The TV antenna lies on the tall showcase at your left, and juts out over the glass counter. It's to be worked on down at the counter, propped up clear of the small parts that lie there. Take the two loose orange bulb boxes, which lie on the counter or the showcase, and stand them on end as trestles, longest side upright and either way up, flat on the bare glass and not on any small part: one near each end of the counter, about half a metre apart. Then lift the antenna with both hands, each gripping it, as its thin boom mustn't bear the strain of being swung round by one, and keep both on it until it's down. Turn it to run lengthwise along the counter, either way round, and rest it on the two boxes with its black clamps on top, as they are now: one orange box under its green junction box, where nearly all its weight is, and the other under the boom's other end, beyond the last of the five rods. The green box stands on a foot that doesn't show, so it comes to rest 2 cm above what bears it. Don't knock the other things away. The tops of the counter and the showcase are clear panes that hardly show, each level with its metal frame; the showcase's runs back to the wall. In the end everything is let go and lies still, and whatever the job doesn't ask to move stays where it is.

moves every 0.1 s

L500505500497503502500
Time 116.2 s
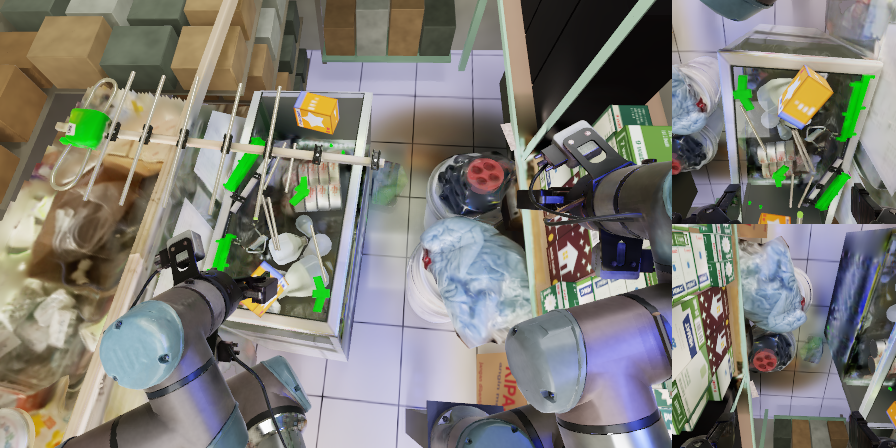C566 R573639318505589546400502506088 L446665299504587549401499511087

L501510499495506505500
L501521499489512511500
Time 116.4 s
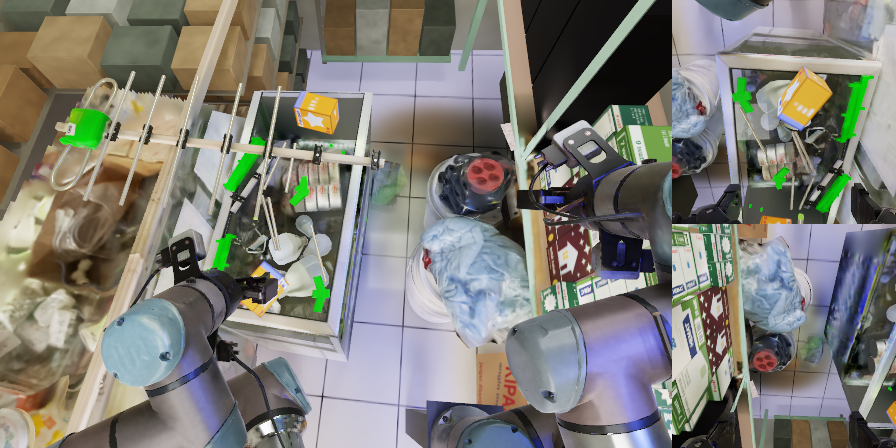C566 R573639318505589546400502506088 L446665299504588548401497513087

L502531499484518516500
L502546498476526523500
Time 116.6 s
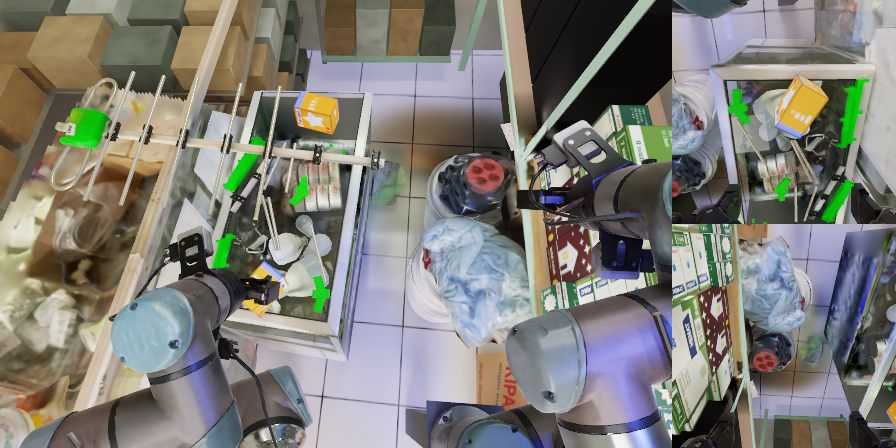C566 R573639318505589546400502506088 L446669299502591542402493520087

L502558499470533529500
L500571500462539534500
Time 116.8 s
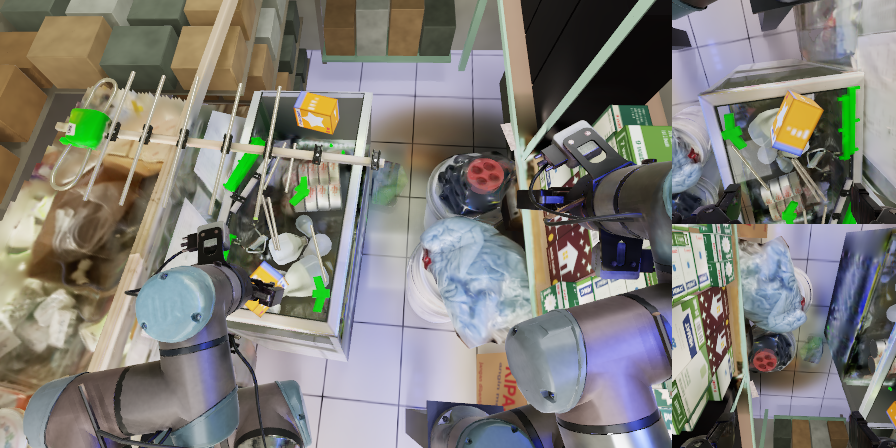C566 R573639318505589546400502506088 L446675298496595531407486533087

L498580501457545538500
L494583504455545538500
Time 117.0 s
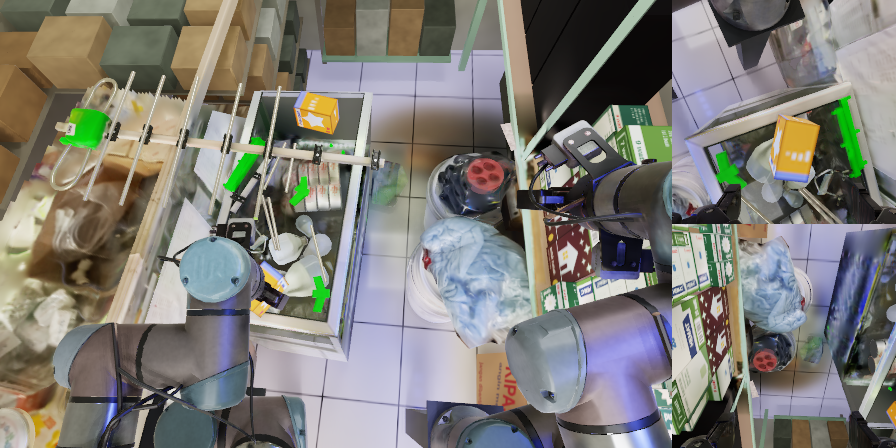C566 R573639318505589546400502506088 L446685298486598515417480552087

L490583506455545537500
L484577509458539532500
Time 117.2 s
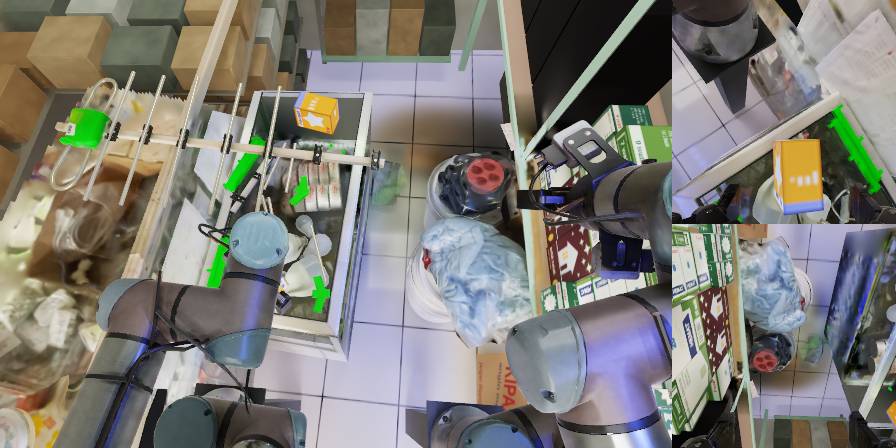C566 R573639318505589546400502506088 L445695299472596501432479570087

L479571512461534527500
L475560514467525520500
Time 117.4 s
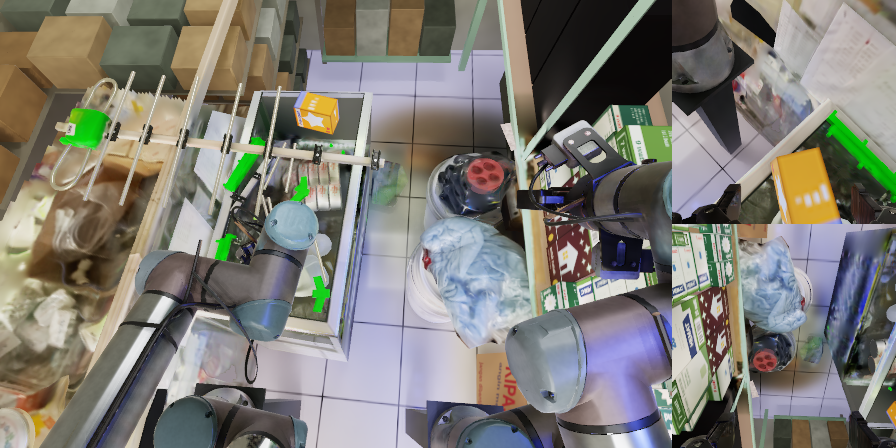C566 R573639318505589546400502506088 L442704300460591490445485582087

L472551516472518514500
L475538515479511509500
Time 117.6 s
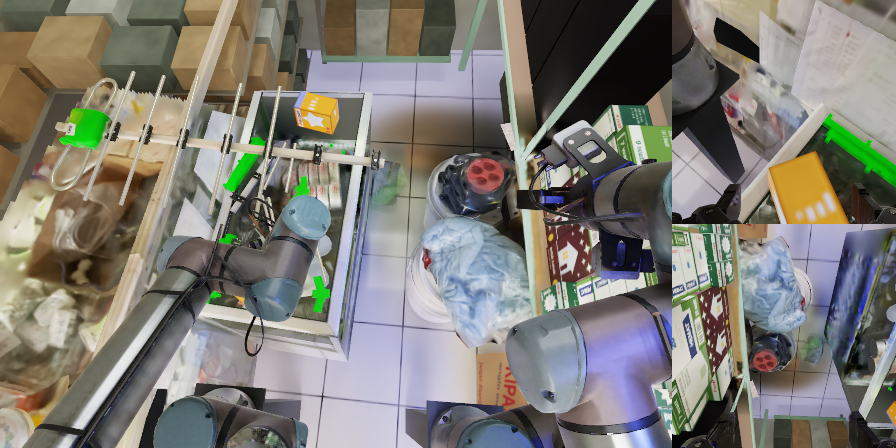C566 R573639318505589546400502506088 L439710302452586483453492588087

L477529513484507506500
L484518509490503503500
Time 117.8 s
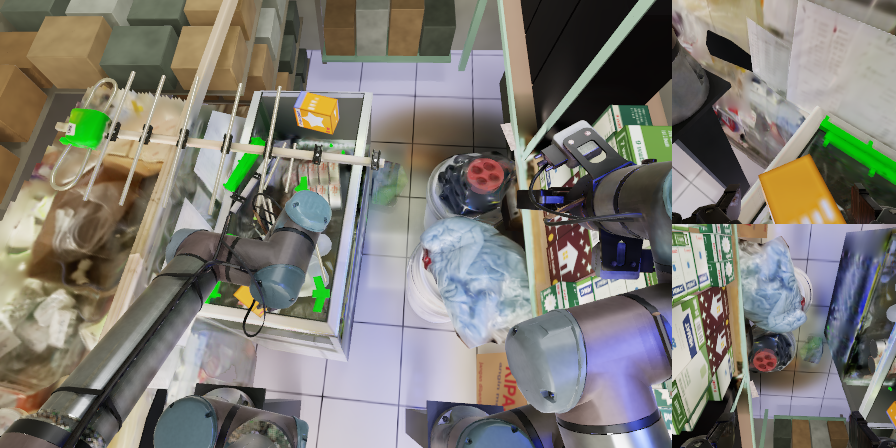C566 R573639318505589546400502506088 L436714304449583478456497590087

L490511506494502502500
L494506503497501501500
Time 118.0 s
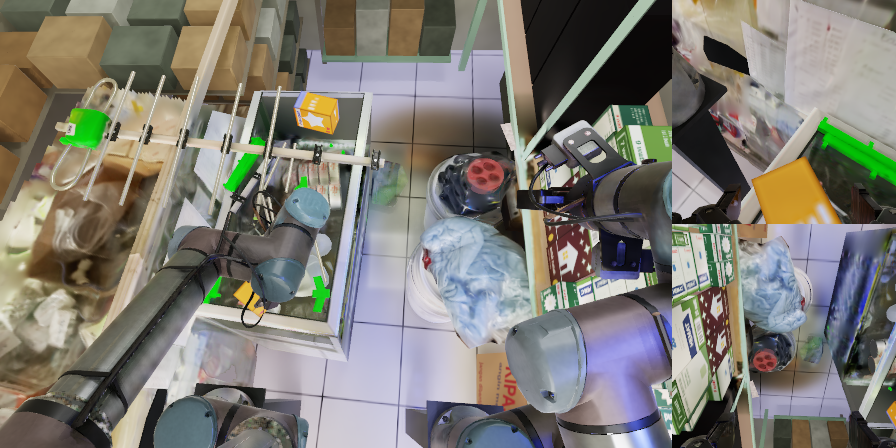C566 R573639318505589546400502506088 L435716305448582476457499590087

L497503502
L498501501
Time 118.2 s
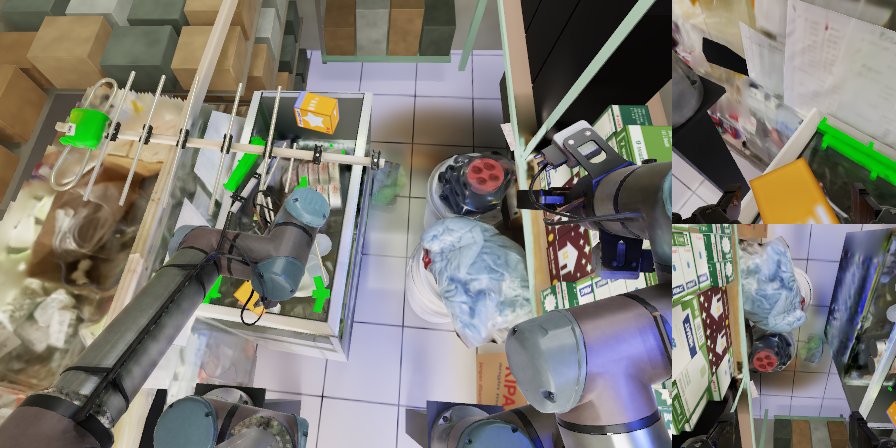C566 R573639318505589546400502506088 L435716305448582476457500590087

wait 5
L502505502500497500500
L504510504500495500500
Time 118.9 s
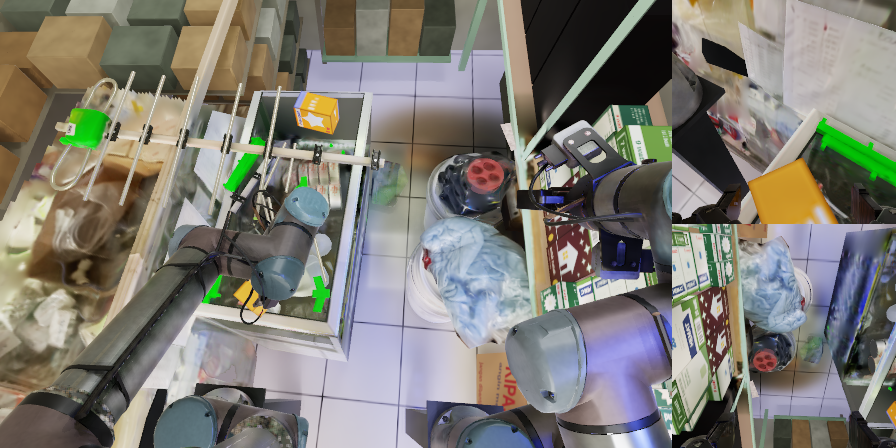C566 R573639318505589546400502506088 L434716305448582475457500590087

L507519507500490500500
L510527509500486500500
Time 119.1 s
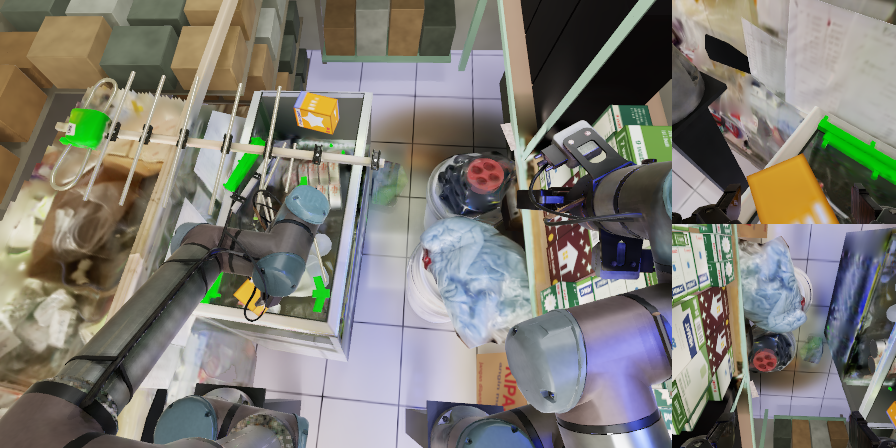C566 R573639318505589546400502506088 L435718306449582473454500589087

L511531511500484499500
L511533511500483499500
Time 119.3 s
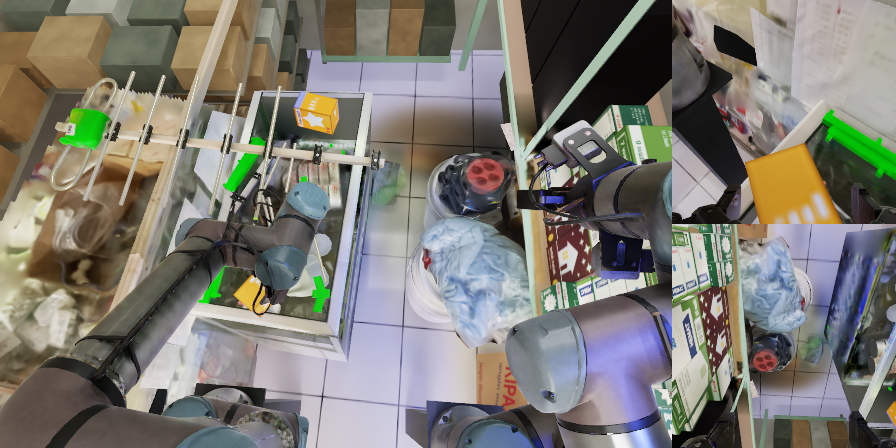C566 R573639318505589546400502506088 L436722307451582470448500586087

L510528510500485500500
L508524508500487500500
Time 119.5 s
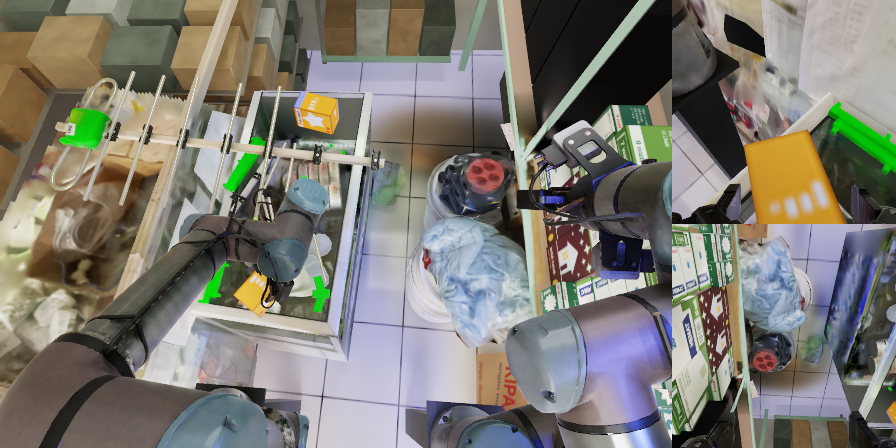C566 R573639318505589546400502506088 L437726308453582467443501582087

L506516505500491500500
L504510503500495500500
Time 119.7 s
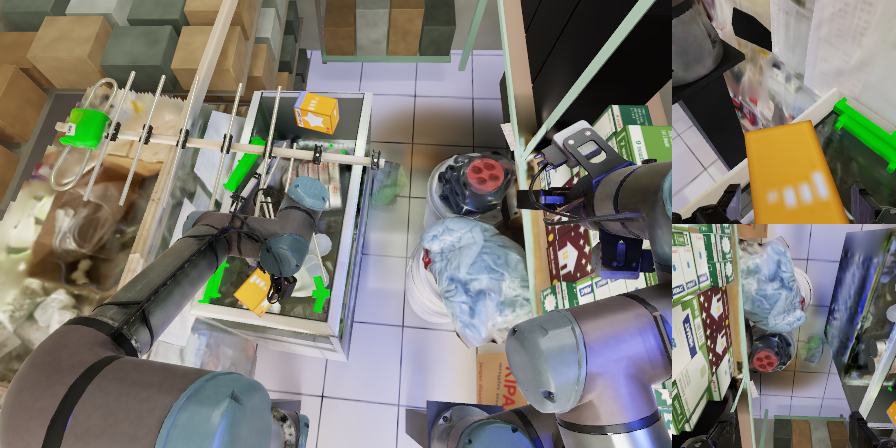C566 R573639318505589546400502506088 L438727309454582465440500580087

L502505502500497500460
L501502501500499500460
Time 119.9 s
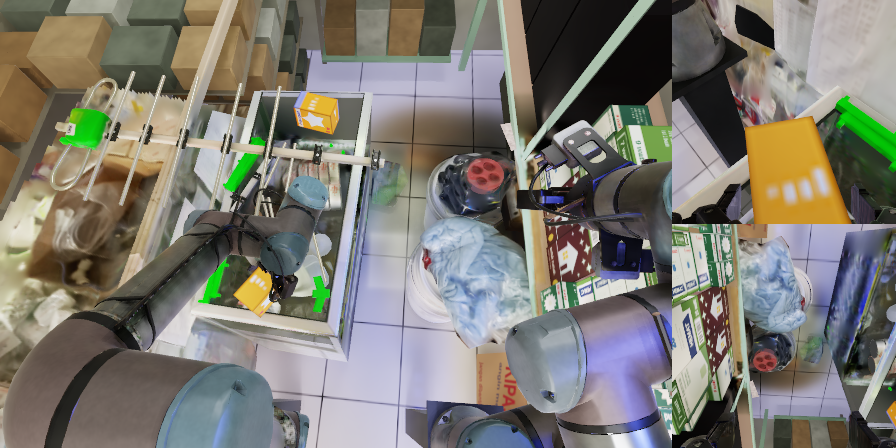C566 R573639318505589546400502506088 L438728309455582464438501579087

L501500501500499500460
hold
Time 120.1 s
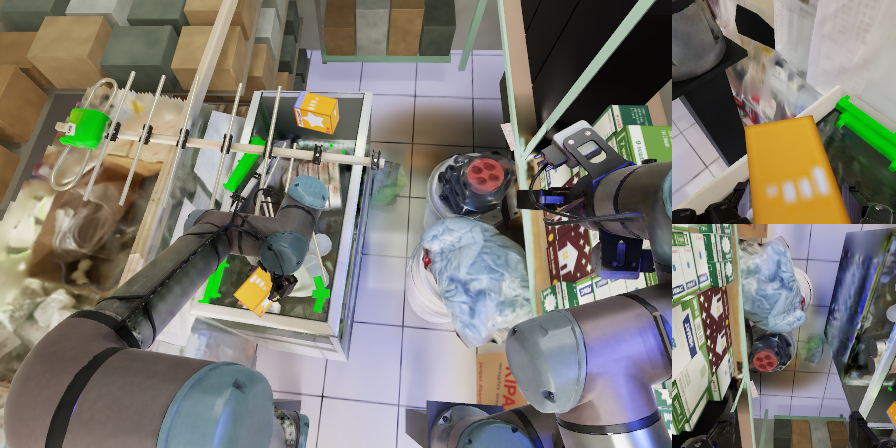C566 R573639318505589546400502506088 L438729309455582464438500579070

L501500500500500500460
L500500500500500500460
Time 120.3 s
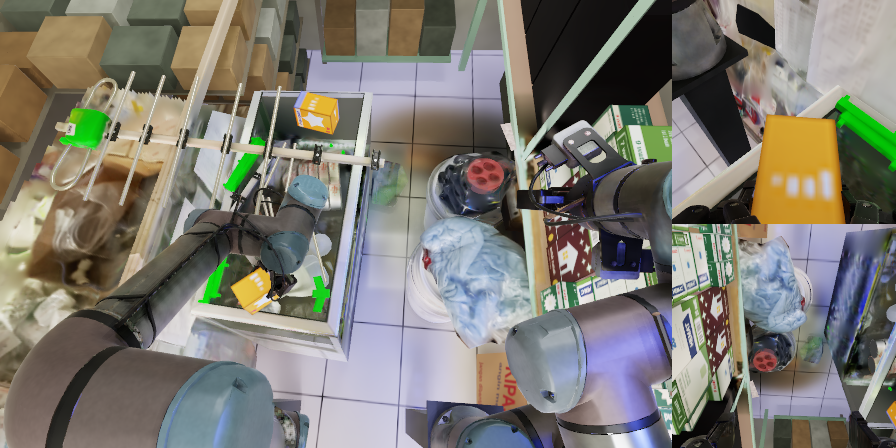C566 R573639318505589546400502506088 L439729309455582464438500578064

L500500499500500500460
L500500499500500500460
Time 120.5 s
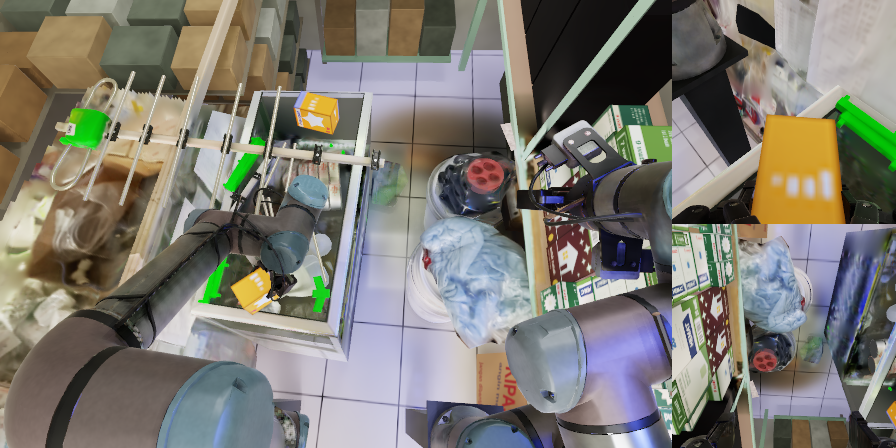C566 R573639318505589546400502506088 L439729309455582464438500578064

L499493498500503500490
L497487496501506500490
L498479494504506503490
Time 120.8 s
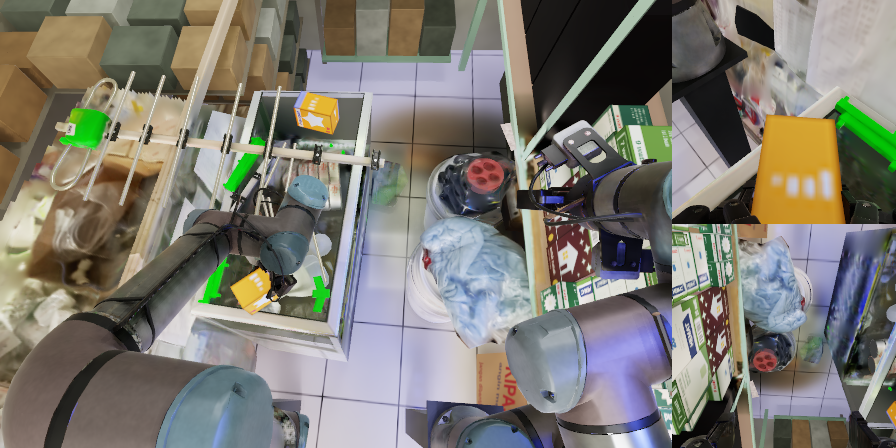C566 R573639318505589546400502506088 L438727309455582465439500579064

L499474493508506506490
L505474492517497512490
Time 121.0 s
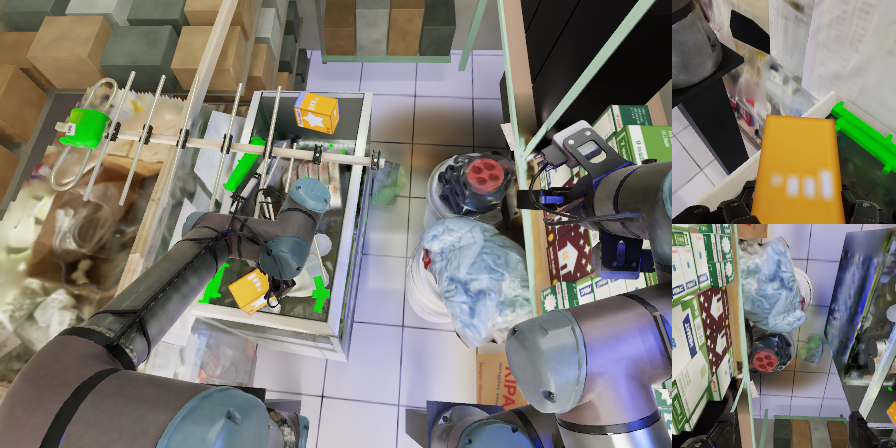C566 R573639318505589546400502506088 L438725308452582468441497581064

L510475492525489516490
L517480493534478521490
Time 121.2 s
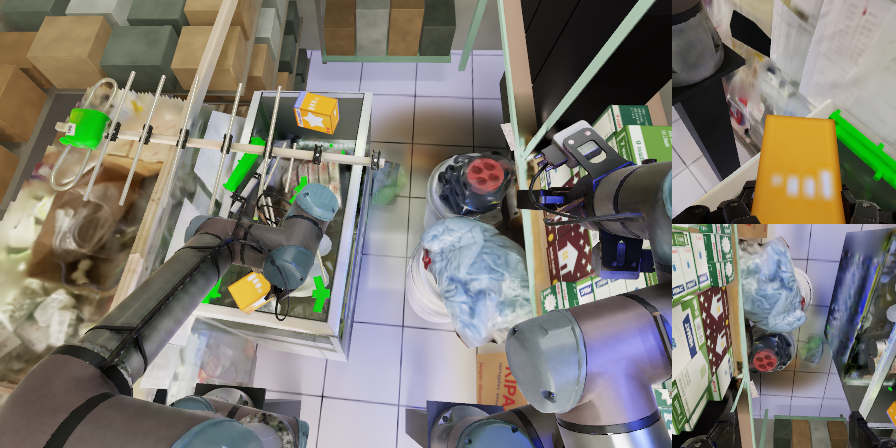C566 R573639318505589546400502506088 L439722307448581474439486578064

L522484493541469525490
L524488494546462526490
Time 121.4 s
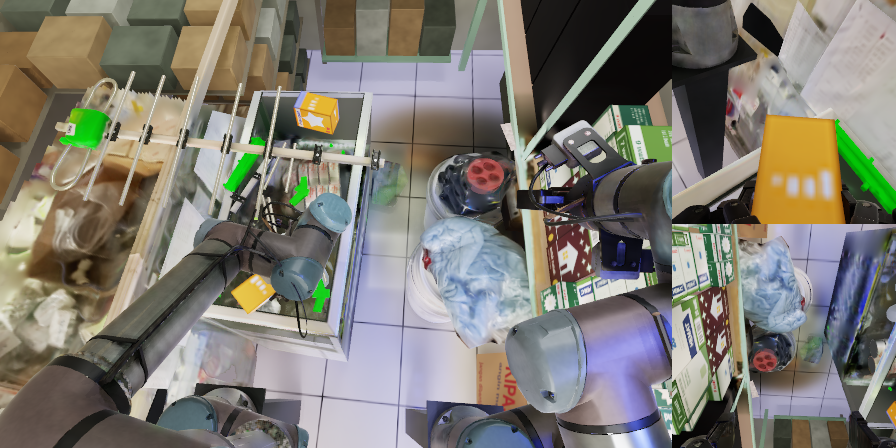C566 R573639318505589546400502506088 L442720306443579480433468566064

L525490495549457526490
L522491498553454522490
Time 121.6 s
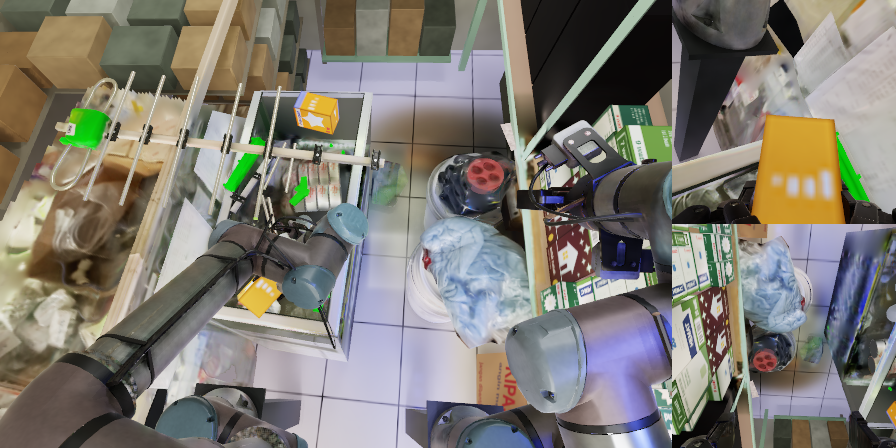C566 R573639318505589546400502506088 L444719306438577484428453552063

L519490500556451519490
L513490502560446515490
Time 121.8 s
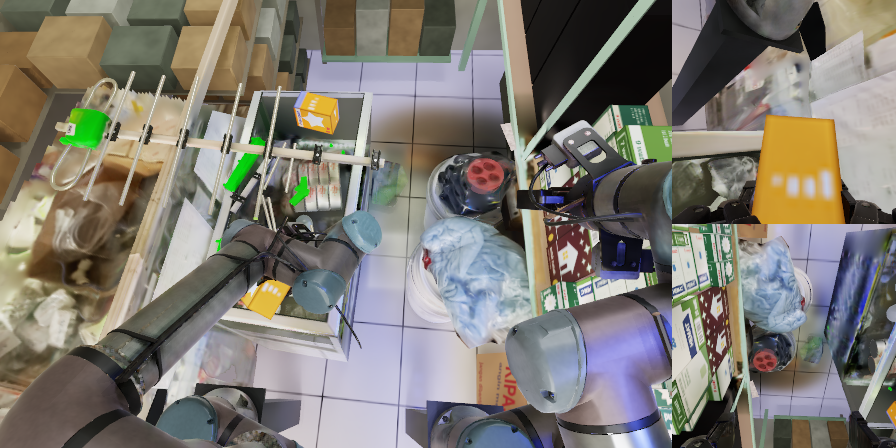C566 R573639318505589546400502506088 L447717306433573489426435519063

L509490503563442512490
L504493504565438510490
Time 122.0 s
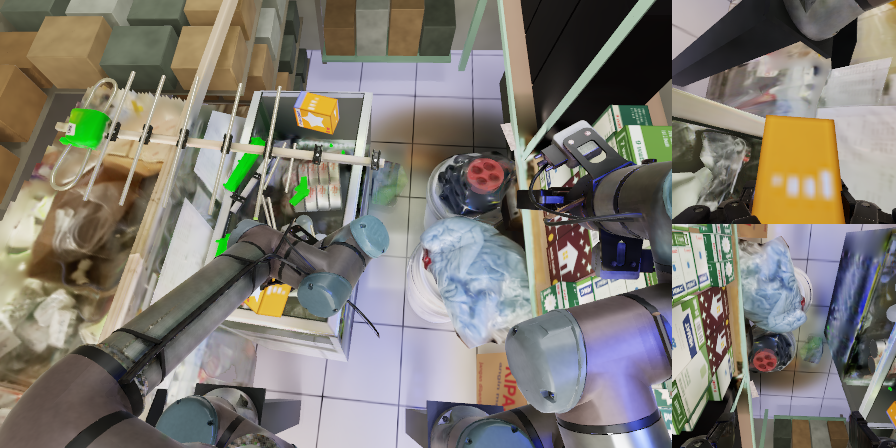C566 R573639318505589546400502506088 L448716306431572492429431486063

L501495504566435509490
L495499508569437510490
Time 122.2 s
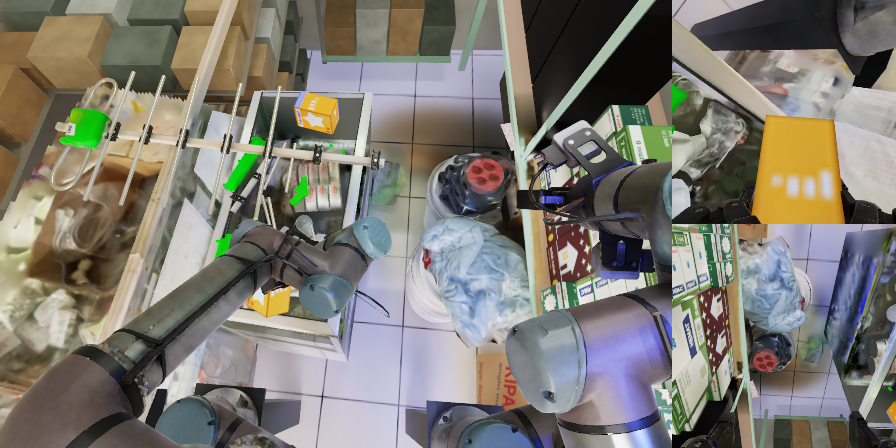C566 R573639318505589546400502506088 L448716306431572493436434461063

L491503512571439511490
L487508516569445514490
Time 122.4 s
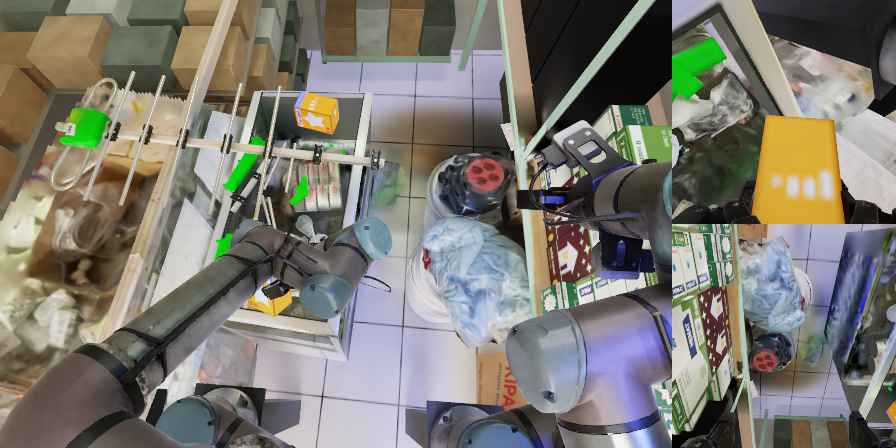C566 R573639318505589546400502506088 L448716307429570495456450425063

L484513519567451516490
L484519518558460516490
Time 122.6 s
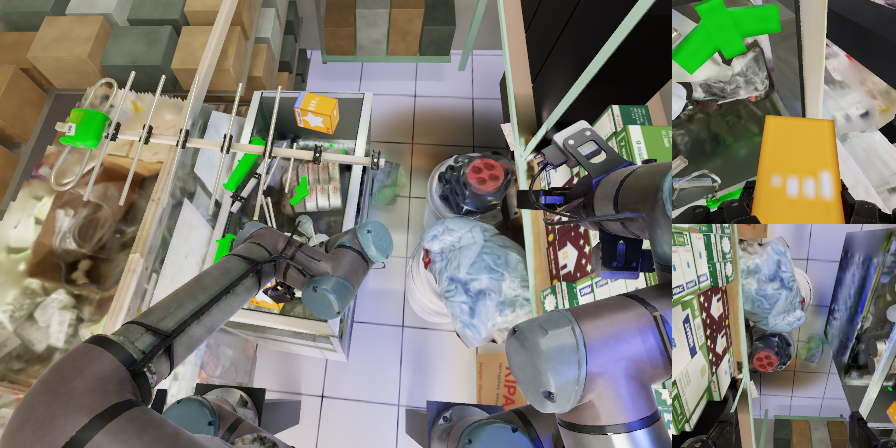C566 R573639318505589546400502506088 L446717309425566498476470407063

L486523517548469514490
L490525512534479511490
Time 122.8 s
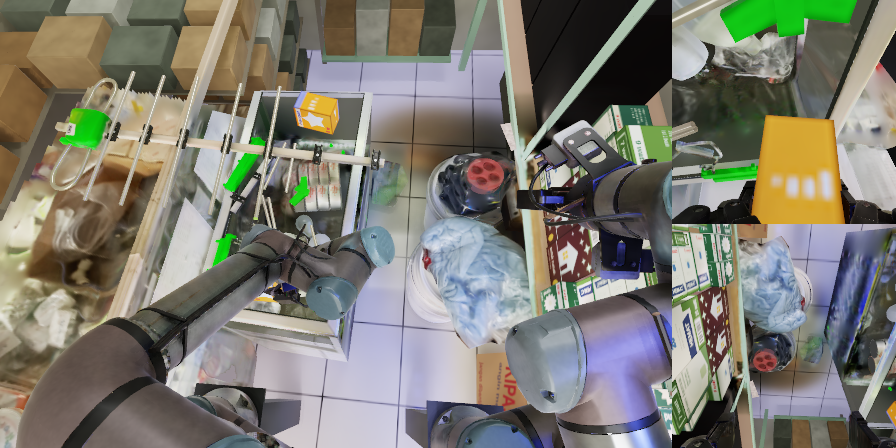C566 R573639318505589546400502506088 L444720311421561500492490401063

L493526508522487507490
L496522504512493504490
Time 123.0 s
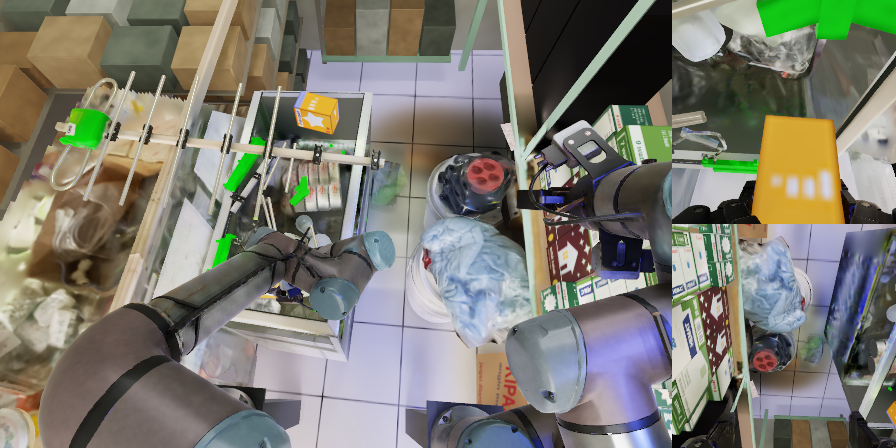C566 R573639318505589546400502506088 L443723312419559502499501400063

L498517502506497502490
L499511501503499501490
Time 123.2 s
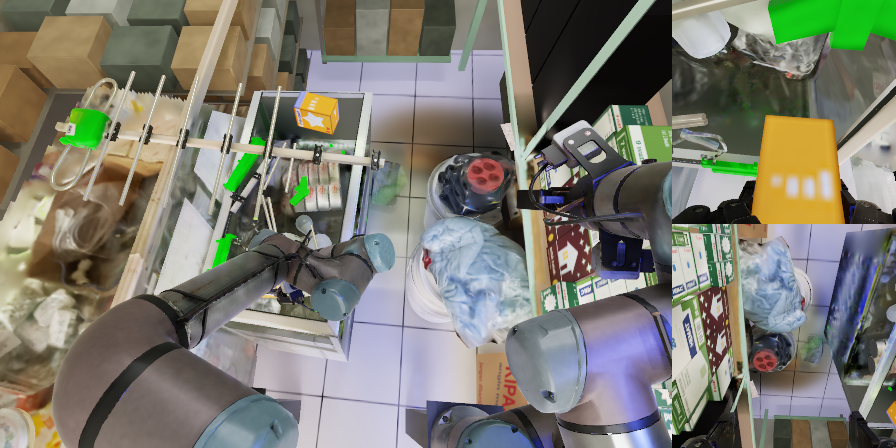C566 R573639318505589546400502506088 L443725313418558502500504400063

L499507501
L500503500
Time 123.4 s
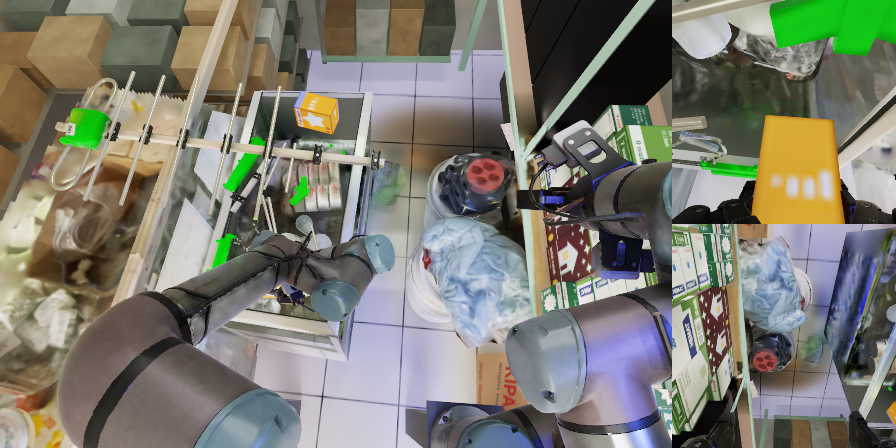C566 R573639318505589546400502506088 L443726313418558502501505400063

hold
hold
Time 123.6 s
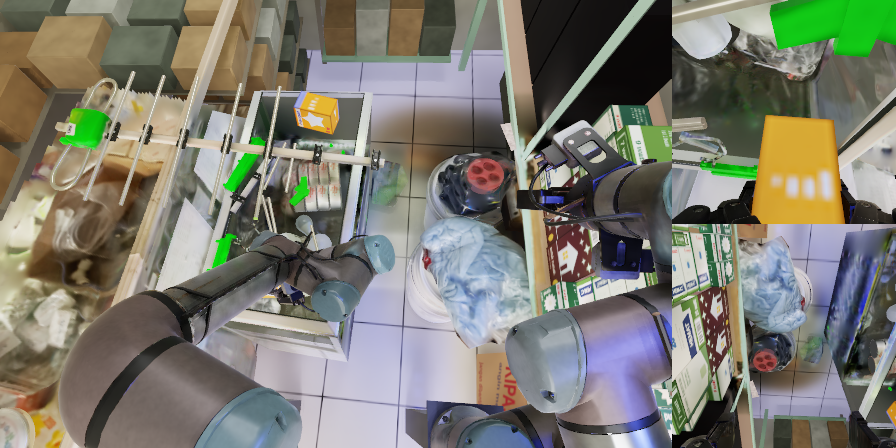C566 R573639318505589546400502506088 L443726313418557502500505400063

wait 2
L500501500
L500502500
L500503500
L500503500
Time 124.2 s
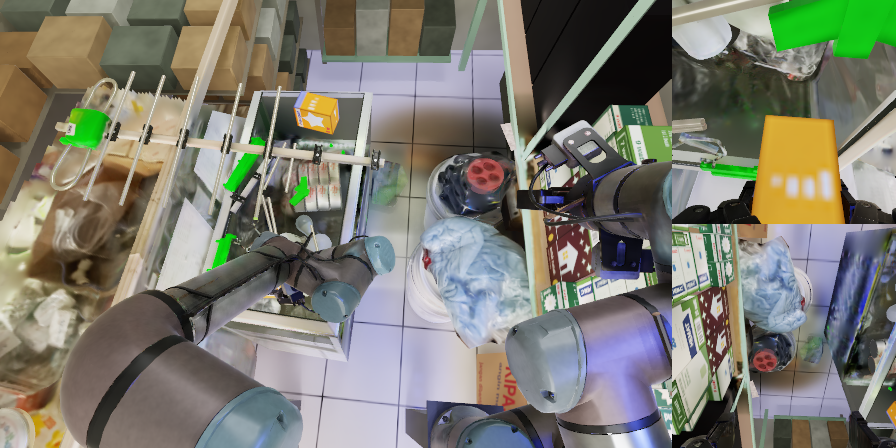C566 R573639318505589546400502506088 L443727313418557503500505400063

L500502500500500500524
L500501500500500500524
